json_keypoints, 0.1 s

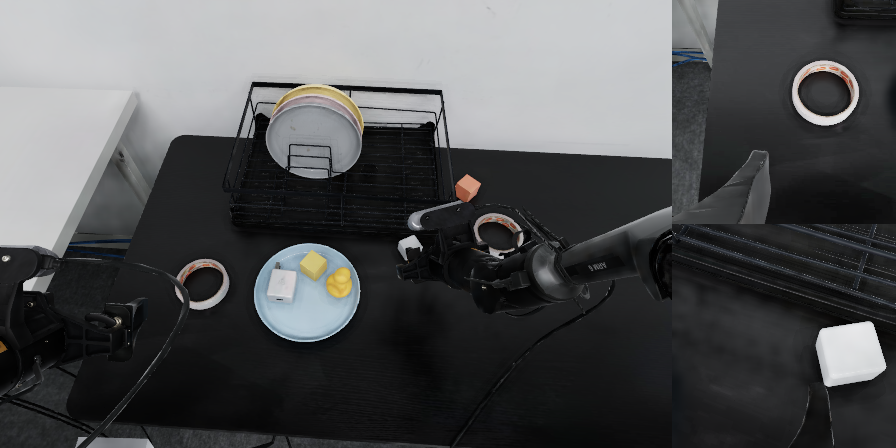R 360 -109 80, 66 23 -72, 33 -94 0, 49. L 169 295 259, 64 -2 -77, -3 -100 0, 98. Camera 12 26 671, 56 2 -83, 4 -100 0
{"right": {"points": [281.2, -136.9, 165.9, 348.9, -76.5, 80.0, 371.7, -141.7, 80.0]}, "left": {"points": [91.9, 297.3, 350.8, 167.2, 235.7, 258.9, 170.8, 353.9, 258.7]}}

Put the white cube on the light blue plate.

{"right": {"points": [292.6, -133.1, 150.5, 360.5, -73.1, 64.8, 382.9, -137.4, 64.6]}, "left": {"points": [91.9, 297.4, 350.8, 167.2, 235.3, 259.0, 170.8, 354.4, 258.7]}}
